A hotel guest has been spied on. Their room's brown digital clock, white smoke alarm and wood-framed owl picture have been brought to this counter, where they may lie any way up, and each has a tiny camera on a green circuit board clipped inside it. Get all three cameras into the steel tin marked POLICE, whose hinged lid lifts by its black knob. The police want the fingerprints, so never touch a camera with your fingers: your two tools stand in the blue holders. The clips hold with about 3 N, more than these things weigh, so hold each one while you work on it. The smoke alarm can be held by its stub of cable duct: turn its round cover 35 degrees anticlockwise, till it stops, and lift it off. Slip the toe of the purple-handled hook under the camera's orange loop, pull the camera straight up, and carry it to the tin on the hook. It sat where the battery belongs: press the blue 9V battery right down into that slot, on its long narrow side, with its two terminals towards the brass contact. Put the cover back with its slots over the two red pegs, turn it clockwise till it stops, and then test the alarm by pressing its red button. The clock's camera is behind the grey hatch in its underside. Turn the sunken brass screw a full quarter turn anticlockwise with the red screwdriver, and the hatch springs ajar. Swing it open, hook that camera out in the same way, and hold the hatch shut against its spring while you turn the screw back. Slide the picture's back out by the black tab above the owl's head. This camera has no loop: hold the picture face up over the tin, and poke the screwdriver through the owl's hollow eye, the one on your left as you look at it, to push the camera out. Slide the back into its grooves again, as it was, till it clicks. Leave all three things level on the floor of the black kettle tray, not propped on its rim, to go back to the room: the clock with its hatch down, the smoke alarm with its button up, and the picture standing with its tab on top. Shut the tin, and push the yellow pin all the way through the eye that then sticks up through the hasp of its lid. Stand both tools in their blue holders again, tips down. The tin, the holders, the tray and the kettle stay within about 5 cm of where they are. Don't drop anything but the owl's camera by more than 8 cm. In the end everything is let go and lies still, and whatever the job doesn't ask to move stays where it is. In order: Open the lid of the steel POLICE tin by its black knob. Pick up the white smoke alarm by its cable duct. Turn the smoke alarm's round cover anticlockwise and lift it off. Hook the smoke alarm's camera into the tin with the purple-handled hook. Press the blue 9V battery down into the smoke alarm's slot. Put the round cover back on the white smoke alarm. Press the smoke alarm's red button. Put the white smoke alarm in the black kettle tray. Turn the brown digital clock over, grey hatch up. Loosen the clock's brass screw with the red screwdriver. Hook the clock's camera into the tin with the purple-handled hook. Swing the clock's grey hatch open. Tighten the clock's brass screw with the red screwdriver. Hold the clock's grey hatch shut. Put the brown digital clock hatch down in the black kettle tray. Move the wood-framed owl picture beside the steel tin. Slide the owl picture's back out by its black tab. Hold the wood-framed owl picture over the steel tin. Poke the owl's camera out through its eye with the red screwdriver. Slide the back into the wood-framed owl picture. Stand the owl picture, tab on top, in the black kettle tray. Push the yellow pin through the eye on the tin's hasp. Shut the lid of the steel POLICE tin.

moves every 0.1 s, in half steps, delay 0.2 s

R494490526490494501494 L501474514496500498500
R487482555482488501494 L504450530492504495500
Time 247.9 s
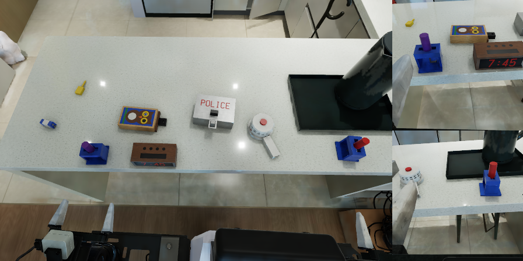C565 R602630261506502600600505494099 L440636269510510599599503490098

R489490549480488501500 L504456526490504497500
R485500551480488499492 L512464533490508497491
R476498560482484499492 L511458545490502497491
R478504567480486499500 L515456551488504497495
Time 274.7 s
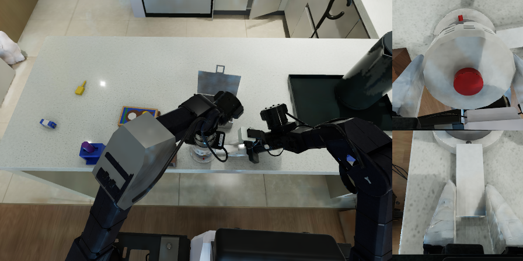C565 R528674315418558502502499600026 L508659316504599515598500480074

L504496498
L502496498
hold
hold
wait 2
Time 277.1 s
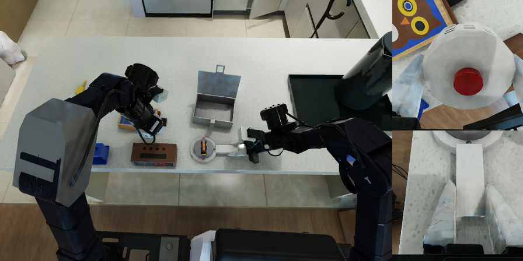C565 R528674315418558502502499600026 L464653329509599514582501442074

L425506521498510498490
L423508523498508500490
L423508523500512500490
L427506523500510498490
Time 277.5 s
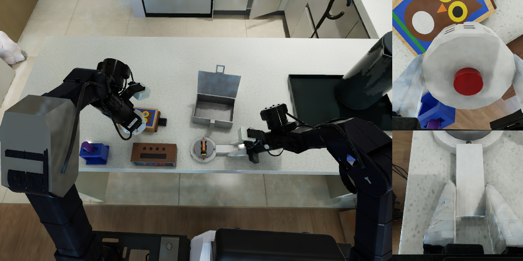C565 R528674315418558502502499600026 L452654332510599513576501434074

L425508521498510498490
L423508523498512500490
L425508523500510500490
L427518521500510498490
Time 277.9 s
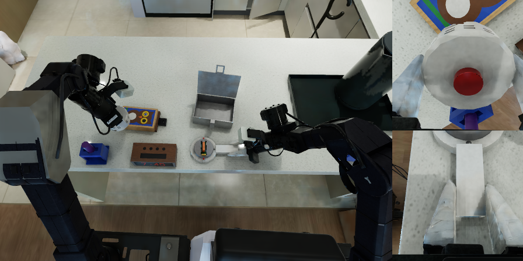C565 R528674315418558502502499600026 L437655336512599511566501425074

L427526519500510498490
L429532518498508498490
L441538516498508498490
L453542513498506498490
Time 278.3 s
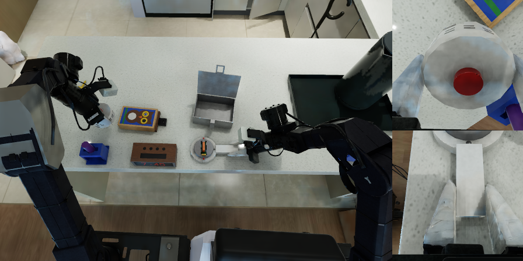C565 R528674315418558502502499600026 L424659340513599510558501419074

L462540508498504498490
L470532508
L482528505
L492526502
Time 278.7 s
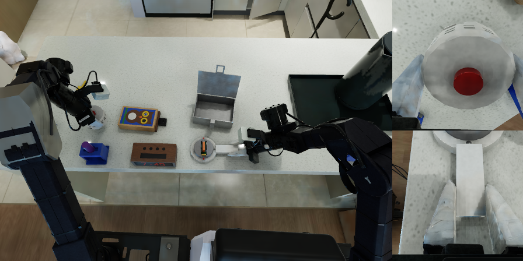C565 R528674315418558502502499600026 L417666341514599508555500416074

L496524498
L496522496
L496520498
L496514498
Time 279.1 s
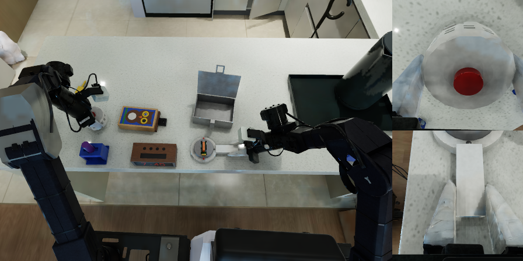C565 R528674315418558502502499600026 L416669342513599510555501416074

L498514498
L500516500
L500518498500500498490
L500512498
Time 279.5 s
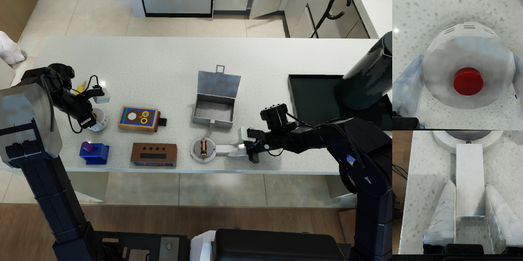C565 R528674315418558502502499600026 L416671342513599510555501416074

L498506496
L498504498
L498504500
L498504500
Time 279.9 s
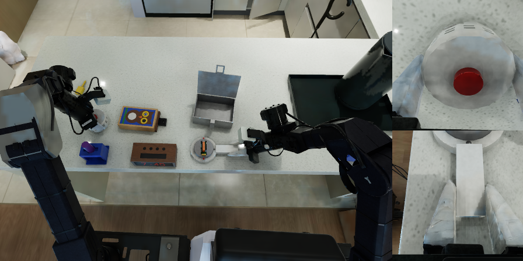C565 R528674315418558502502499600026 L416672342514599510554501416074

hold
L498504498
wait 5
L500500500500500500525
L500500500500500500525
L500500500500500500521
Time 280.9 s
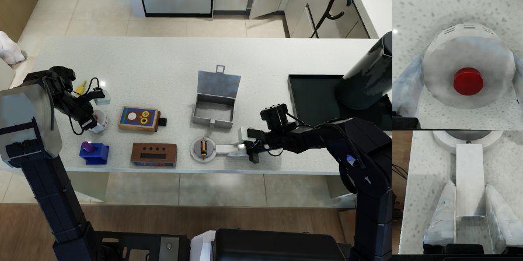C565 R528674315418558502502499600026 L416673342514599510555500416075

hold
hold
hold
hold
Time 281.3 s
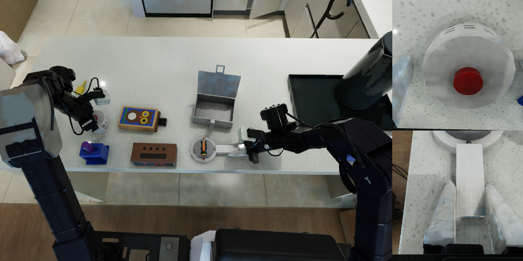C565 R528674315418558502502499600026 L416673342514599510555500416097

L494468496
L488436493
L487408487502504500500
L491396481506508500500
L500410468506514496478
L508426459506520494478
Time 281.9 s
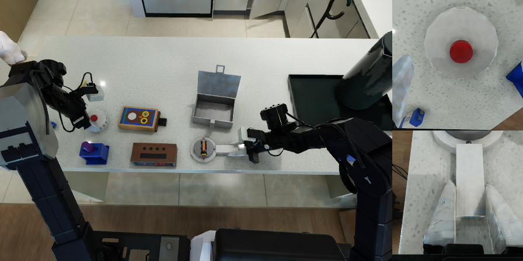C565 R528674315418558502502499600026 L415662339515599507552498415097

L511432449503524492464
L513430443503526492475
L513444445503526492480
L513462447503526492492
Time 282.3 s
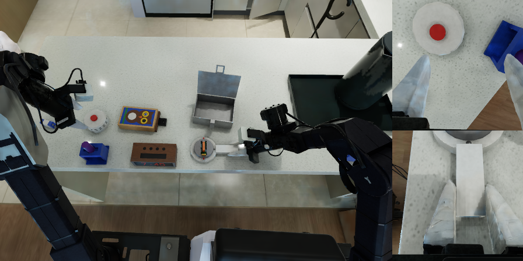C565 R528674315418558502502499600026 L416648330522597507538498407060

L513492451502526492500
L511510455502522492500
L510516463500518492500
L506514472500516494500
